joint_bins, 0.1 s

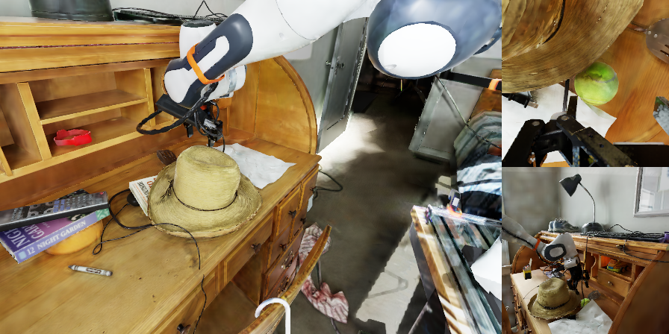R joints 22 59 -49 -81 35 137 73, 749 -221 107, 15 -28 -95, 97 -17 20, 72. Camera 385 461 439, 24 -84 -48, -95 -31 6

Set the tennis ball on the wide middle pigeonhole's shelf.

126 129 128 130 129 127 129 219
